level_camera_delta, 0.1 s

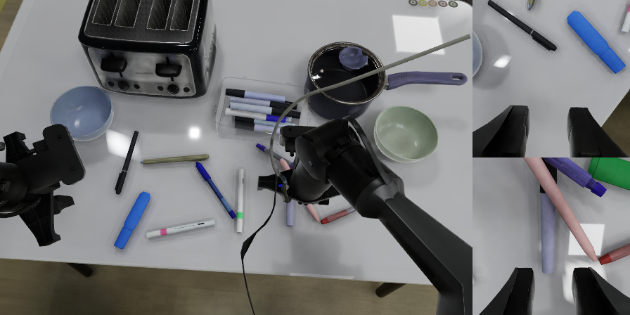R 114 601 201, 0 100 4, 100 1 -5, 25. L -274 508 181, 4 95 31, 38 27 -89, 26. Camera 692, 0 91 42, 100 0 0

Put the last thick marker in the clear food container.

R497519490495502498501 L500500500500500500501
